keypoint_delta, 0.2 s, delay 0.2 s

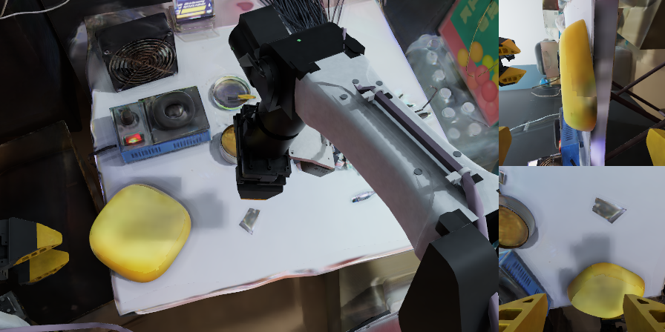R 38 577 263, -20 98 -3, 6 -2 -100, 51. L -239 686 170, 96 17 20, -17 98 -3, 94. Camera 711, 6 91 42, 100 -7 0

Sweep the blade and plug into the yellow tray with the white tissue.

R500500500500499495499500504 L526503514505466507492528504
